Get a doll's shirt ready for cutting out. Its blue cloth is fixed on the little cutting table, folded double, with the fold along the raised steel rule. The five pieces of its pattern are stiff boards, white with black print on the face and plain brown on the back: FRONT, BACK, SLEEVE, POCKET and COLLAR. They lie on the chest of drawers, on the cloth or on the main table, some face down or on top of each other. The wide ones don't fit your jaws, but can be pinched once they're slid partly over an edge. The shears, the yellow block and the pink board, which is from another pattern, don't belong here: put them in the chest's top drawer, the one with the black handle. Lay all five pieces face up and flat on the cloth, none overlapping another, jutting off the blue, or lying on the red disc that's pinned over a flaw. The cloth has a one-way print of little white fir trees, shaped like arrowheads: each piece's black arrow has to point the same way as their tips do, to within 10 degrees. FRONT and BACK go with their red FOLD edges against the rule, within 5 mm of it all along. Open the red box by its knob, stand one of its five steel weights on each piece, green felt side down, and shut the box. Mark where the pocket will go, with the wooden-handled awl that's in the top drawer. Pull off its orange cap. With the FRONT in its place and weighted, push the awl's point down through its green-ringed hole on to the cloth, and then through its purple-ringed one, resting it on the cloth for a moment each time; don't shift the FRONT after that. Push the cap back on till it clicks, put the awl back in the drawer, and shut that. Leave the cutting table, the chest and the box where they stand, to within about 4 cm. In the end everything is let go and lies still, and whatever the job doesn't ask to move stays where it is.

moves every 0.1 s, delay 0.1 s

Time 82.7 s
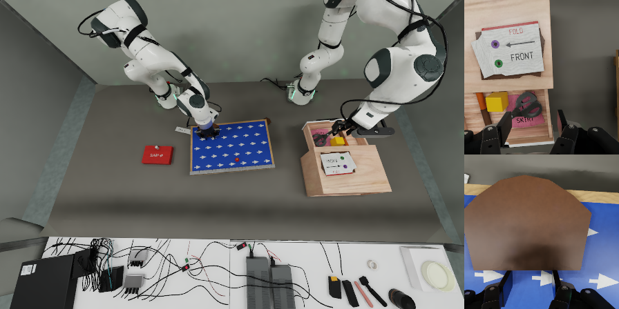C570 R456731361499600497599501515052e381600431 L618666333500600500400500500059e616591453

R492502526504501499500
R492502523503501499500
R492500522503501499500
R492500521503501499500
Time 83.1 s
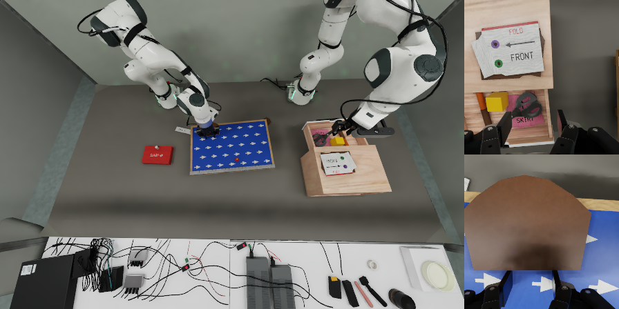C570 R455731362500600497599501515052e381600432 L618666333500600500400500500059e616591453

R492499521504501500500
R500500500500500500500
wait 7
R499500504
R499500507
R498501510
R498501510
R498501513
R497501516
R497500518
R497500518
R496499517
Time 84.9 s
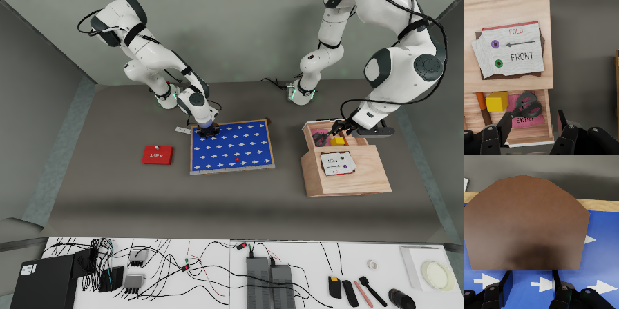C570 R456731363500600497599501515052e381600432 L618666333500600500400500500059e616591453

R495499516
R495499516
R495499515
R495498515
R500500500
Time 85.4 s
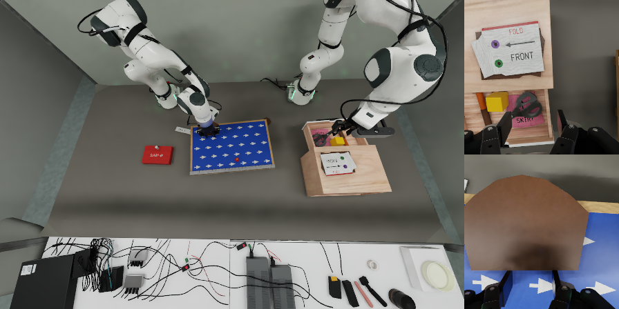C570 R456731363500600497599501515052e381600432 L618666333500600500400500500059e616591453

R500500500
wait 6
R499500502
R499500506
R499500509
R498500512
R498500512
R498500512
R498490510
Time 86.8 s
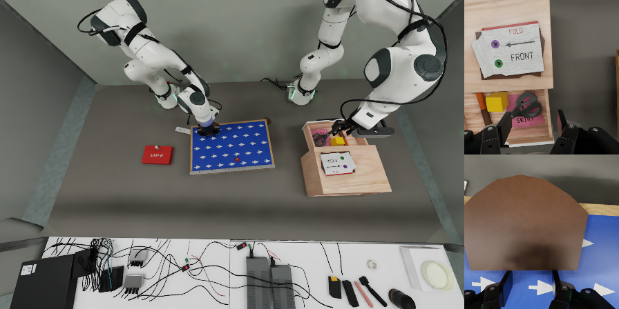C570 R456731364500600497599501515052e381599433 L618666333500600500400500500059e616591453

R498481509
R496464516494495503500
R494448522488491505500
R491451535478484509500
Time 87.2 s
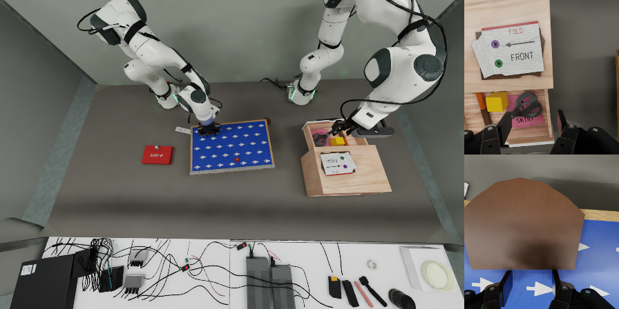C570 R457728366499600495598502518052e380598435 L618666333500600500400500500059e616591453

R487460547472479512500
R483475554469476514500
R482484553468475516500
R482490545468475518494
